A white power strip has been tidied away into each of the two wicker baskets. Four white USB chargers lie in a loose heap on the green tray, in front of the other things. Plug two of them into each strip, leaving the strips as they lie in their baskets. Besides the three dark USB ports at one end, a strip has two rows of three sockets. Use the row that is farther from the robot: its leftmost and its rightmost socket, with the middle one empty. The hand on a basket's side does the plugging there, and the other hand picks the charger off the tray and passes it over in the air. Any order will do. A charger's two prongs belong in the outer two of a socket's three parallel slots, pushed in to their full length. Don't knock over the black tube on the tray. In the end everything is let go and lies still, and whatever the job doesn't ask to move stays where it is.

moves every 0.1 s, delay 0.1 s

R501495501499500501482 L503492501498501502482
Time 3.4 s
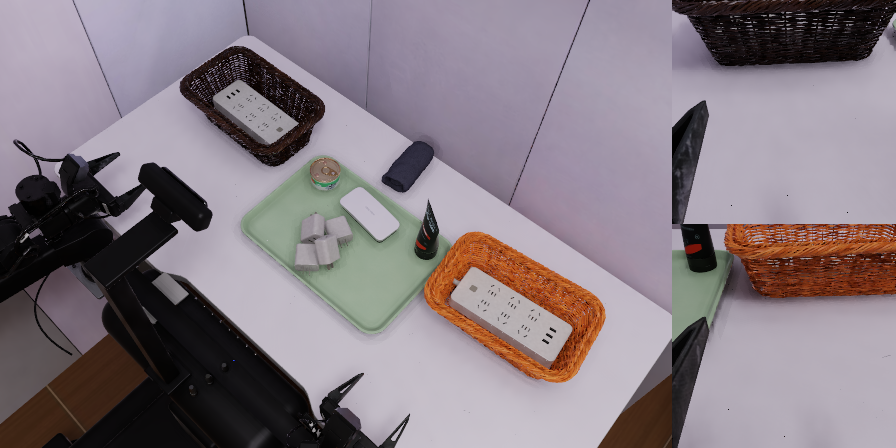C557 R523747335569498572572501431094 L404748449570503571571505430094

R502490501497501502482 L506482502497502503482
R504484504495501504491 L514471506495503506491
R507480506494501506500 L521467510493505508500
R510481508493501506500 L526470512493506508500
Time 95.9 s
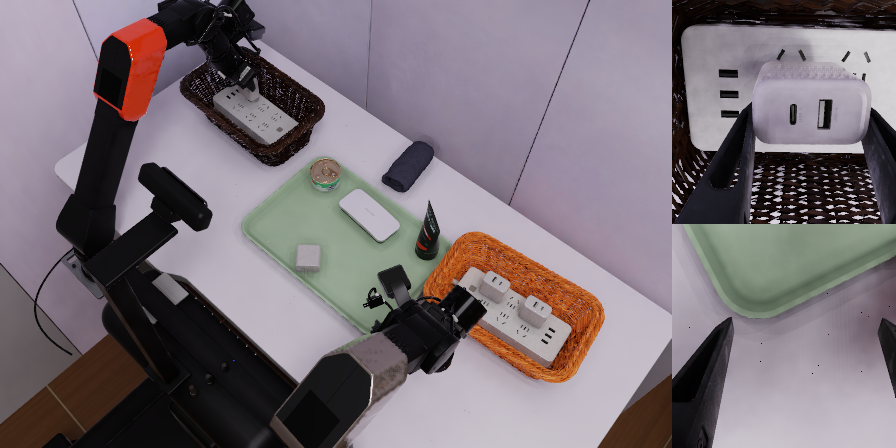C557 R529754372485574566593488534070 L453757513525593527574500432047

hold
hold
L501498500
L501498500
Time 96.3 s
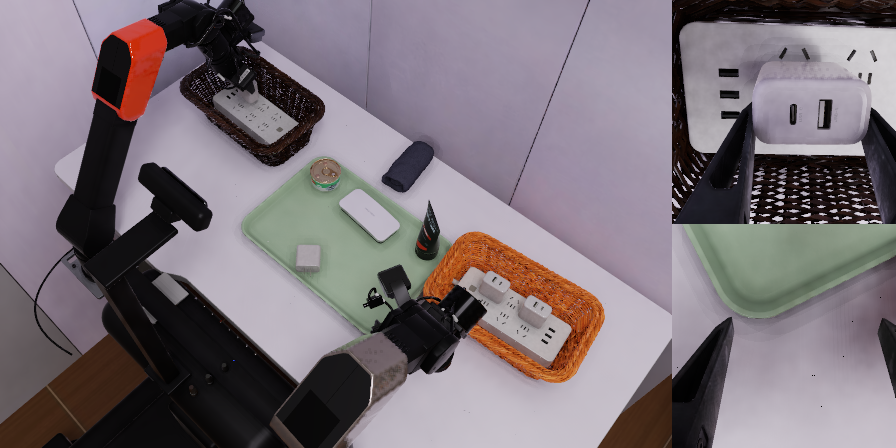C557 R529754372485574566593488534070 L452758513525593527574500432047

hold
hold
hold
hold
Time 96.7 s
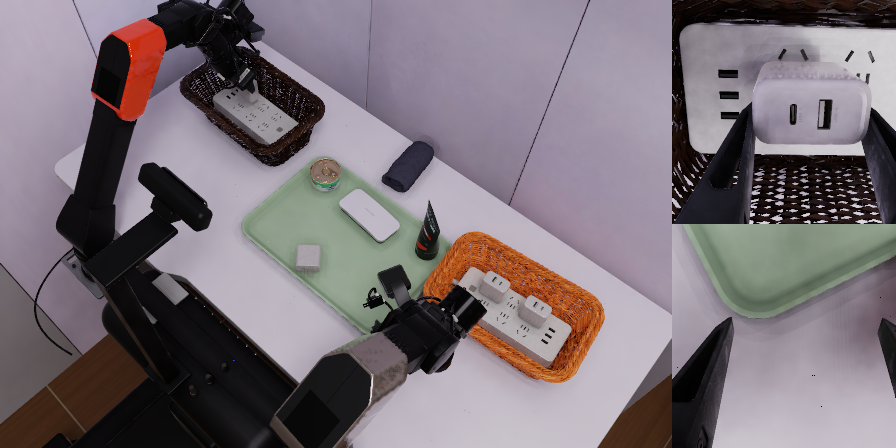C557 R529754372485574566593488534070 L453758513525593527573500432047

L500502501
L499505502
L498504501
L498502501
L498502501
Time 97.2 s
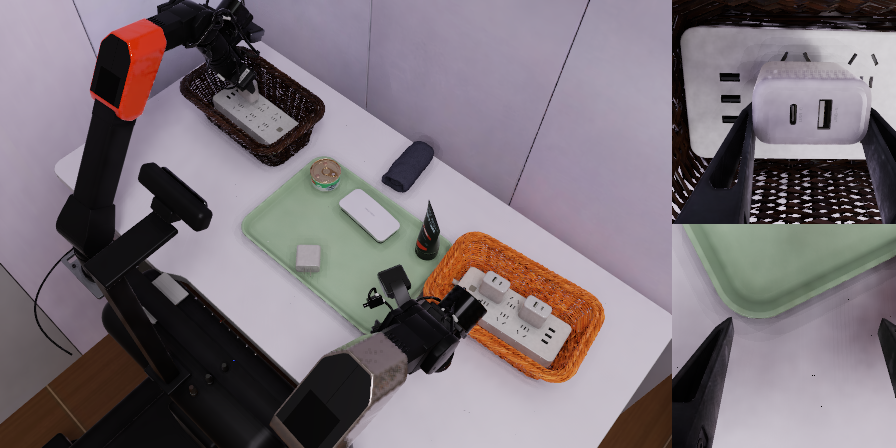C557 R529754372485574566593488534070 L452758513526593527573499432047

L497502502
L498502502
L497502502
L499503500
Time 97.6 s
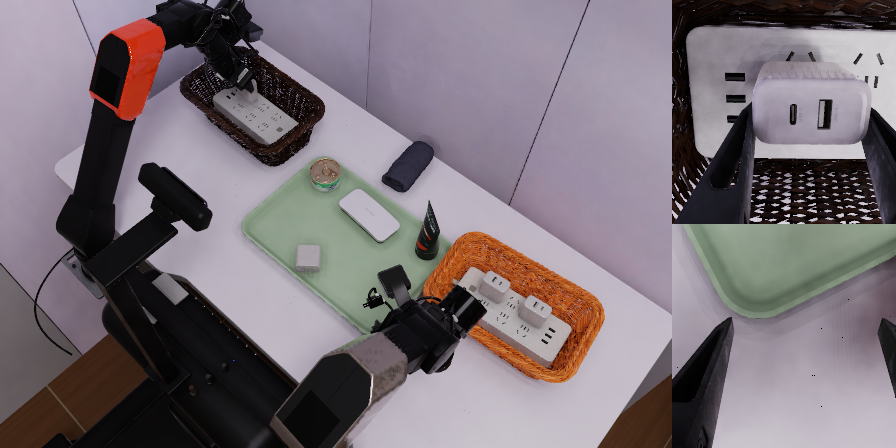C557 R529754372485574566593488534070 L452758514526593527573499432047

L499503500
L499503500
L500502500
hold
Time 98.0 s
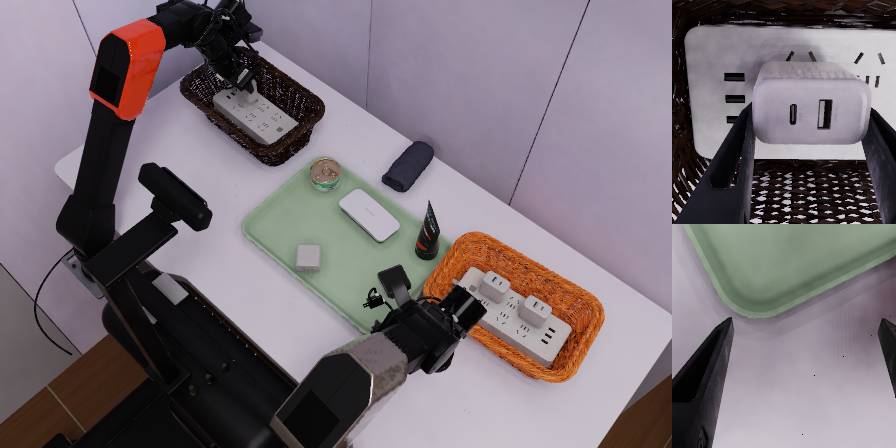C557 R529754372485574566593488534070 L452759513526593526573499432047

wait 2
L500504499
L501507499
L501505499
L501505499
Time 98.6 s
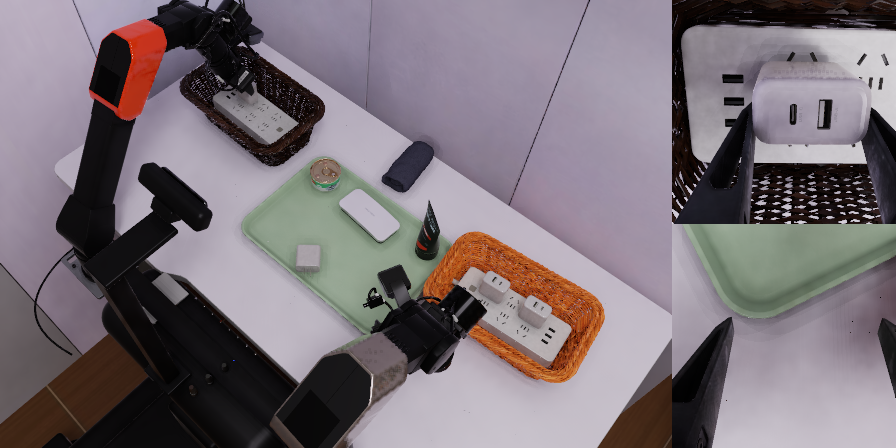C557 R529754372485574566593488534070 L452761514526593526573499432047

L500506500
L500507500
L500503499
hold
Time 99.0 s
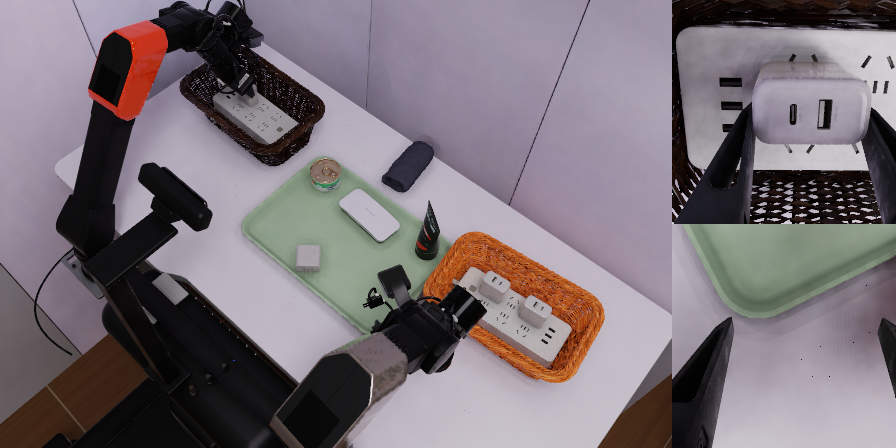C557 R529754372485574566593488534070 L452762514526593527573499432047

hold
hold
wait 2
R502500499499501498500 L500501500500500500517
R505500497498501497500 L500500500500500500517
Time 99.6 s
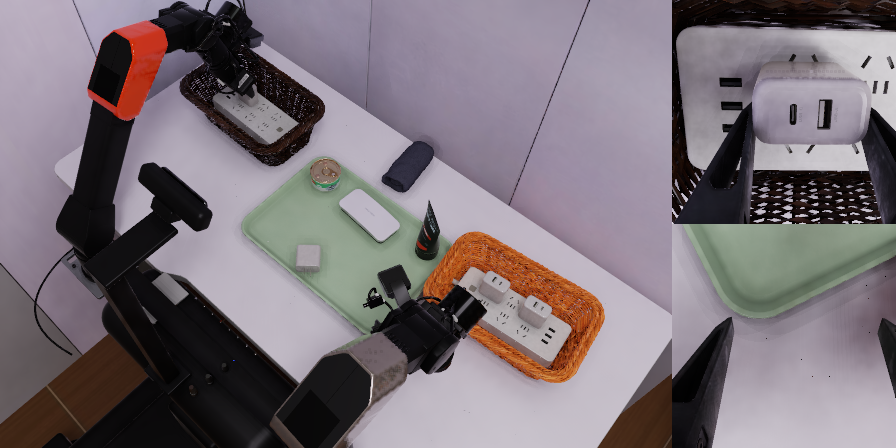C557 R529754372486575565593488534070 L452762514526593527573499432048

R505499497498501497500 L500500500500500500513
R505499497498502496500
R508498496498503495500 L500487498
R509497495497503494500 L499475496
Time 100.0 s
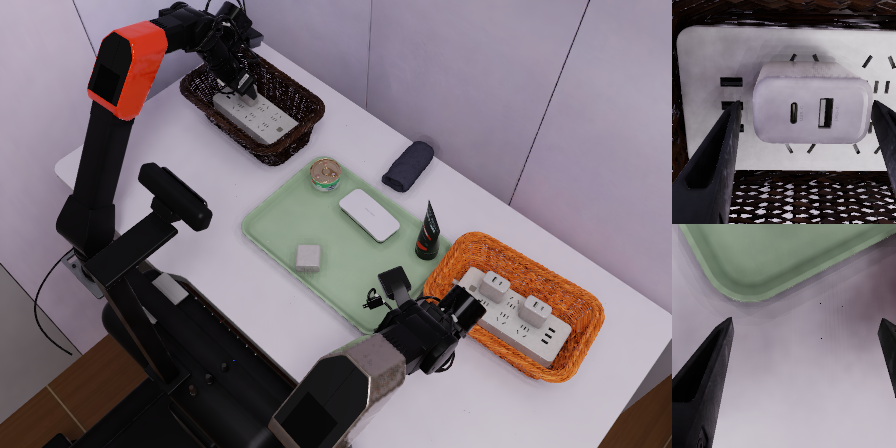C557 R531754370491578562593485533070 L451762513525593526573499432062

R509497495497503494500 L503466491502502498500
R508496495497503494500 L507464485503504498500
R506497496498502495500 L507471485502504498500
R506496497498502496500 L509473483503505498500
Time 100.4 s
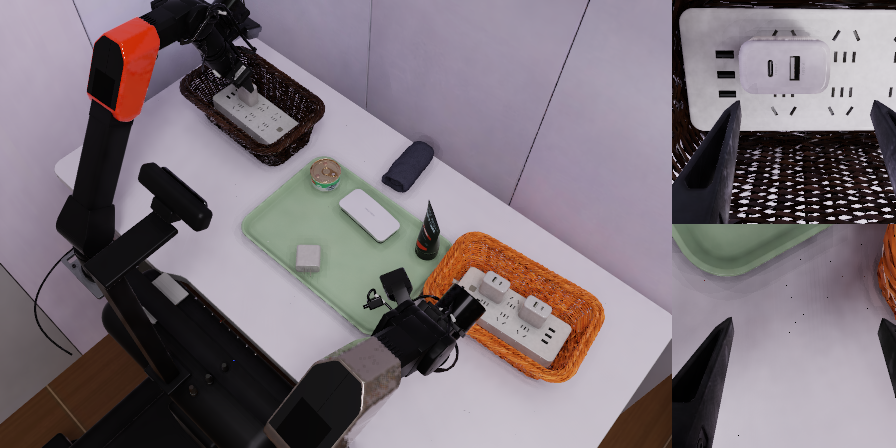C557 R535754368500581558593479530070 L452752509526593526572499430062

R506497496498502496500 L510473478503506498500
R506496496498502496500 L513471473502508497500
R504497497499502497500 L509477481502505497500
R505497497499502497500 L508479481503505497500
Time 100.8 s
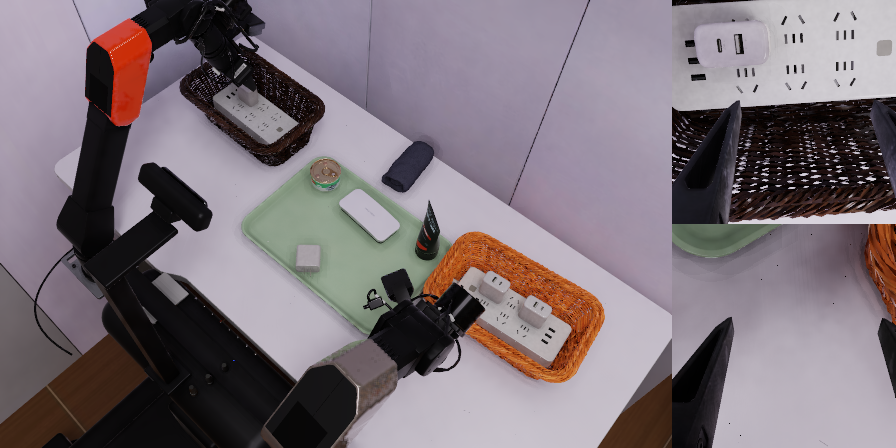C557 R537753366506583555593475528070 L456741501531591527566500425062

R506497496498502496500 L508478475503507498500
R506496496498502496500 L510475469502508498500
R504496498499501497500 L507480479502505498500
R505496497499502497500 L513489480503506497500
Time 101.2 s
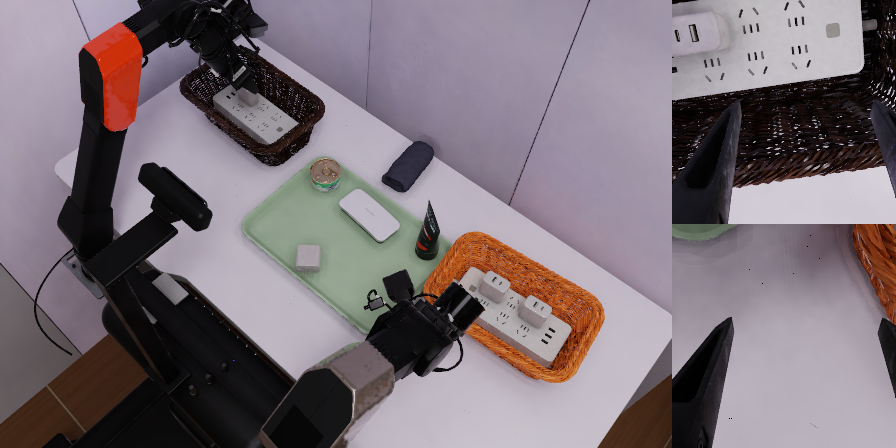C557 R539753364511584553592471527070 L458735492534590526560500420062

R506496495498502496500 L519497474502508497500
R507496495498502495500 L524499467501511497500
R505496497499502497500 L515499478501507498500
R505496497499502497500 L515504481501506499500
